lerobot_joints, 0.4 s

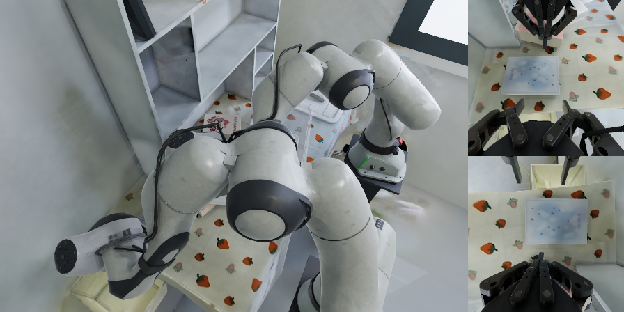R joints 43 49 4 -80 -3 136 -37, 525 252 68, 8 12 -99, 99 -10 7, 0. L joints -3 31 25 -114 -42 122 146, 543 420 69, -5 -43 -90, -99 11 0, 87. Camera 153 578 989, 28 -53 -80, -89 -46 0
{"right_j1.pos": 42.5, "right_j2.pos": 48.7, "right_j3.pos": 4.1, "right_j4.pos": -80.4, "right_j5.pos": -2.7, "right_j6.pos": 136.2, "right_j7.pos": -37.3, "right_grip.pos": 0, "left_j1.pos": -3.0, "left_j2.pos": 30.7, "left_j3.pos": 25.2, "left_j4.pos": -113.8, "left_j5.pos": -42.0, "left_j6.pos": 121.7, "left_j7.pos": 146.0, "left_grip.pos": 100}

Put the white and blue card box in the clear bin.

{"right_j1.pos": 43.9, "right_j2.pos": 57.1, "right_j3.pos": 2.0, "right_j4.pos": -72.8, "right_j5.pos": -4.8, "right_j6.pos": 139.7, "right_j7.pos": -36.4, "right_grip.pos": 0, "left_j1.pos": -0.9, "left_j2.pos": 41.6, "left_j3.pos": 21.9, "left_j4.pos": -104.1, "left_j5.pos": -44.3, "left_j6.pos": 121.0, "left_j7.pos": 143.9, "left_grip.pos": 100}
